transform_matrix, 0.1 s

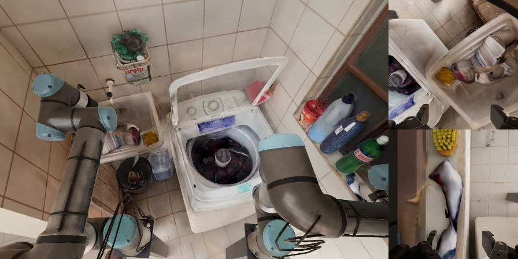R 171 -732 900, 6 -17 -98, -33 92 -18, 67. L 424 419 1034, 34 -16 -93, 33 94 -4, 87. Camera -105 14 1737, 56 2 -83, 4 -100 0
right matrix: -0.941 -0.334 0.058 0.171 -0.339 0.925 -0.172 -0.732 0.004 -0.181 -0.983 0.900; gripper: 0.067
left matrix: -0.881 0.332 0.338 0.424 0.295 0.943 -0.156 0.419 -0.370 -0.038 -0.928 1.034; gripper: 0.087

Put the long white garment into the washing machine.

right matrix: -0.941 -0.335 0.052 0.166 -0.339 0.928 -0.156 -0.741 0.004 -0.165 -0.986 0.883; gripper: 0.068
left matrix: -0.867 0.404 0.291 0.435 0.363 0.913 -0.186 0.436 -0.341 -0.056 -0.938 1.020
